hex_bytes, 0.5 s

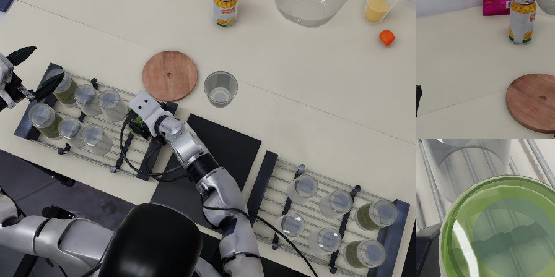R -168 952 360, -64 59 50, 62 0 78, 58. L -326 758 393, 68 17 72, 73 0 -69, 82. Camera 1020, 0 95 30, 100 0 0

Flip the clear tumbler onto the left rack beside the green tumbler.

8F980B73D8097FC807262800800800800800800000
